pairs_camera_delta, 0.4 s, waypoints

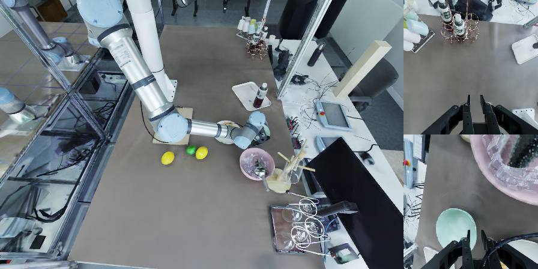R 333 6 1139, 20 27 94, -88 47 5, 30. L 195 -1058 1484, -3 67 74, -5 74 -67, 28. Camera 1001, 1 -57 -82

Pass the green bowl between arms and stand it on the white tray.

R: position x=+2 y=+2 z=+16 rotation rx=+0.1 ry=-0.1 rz=-0.2 grip=-1 | L: grip=+1
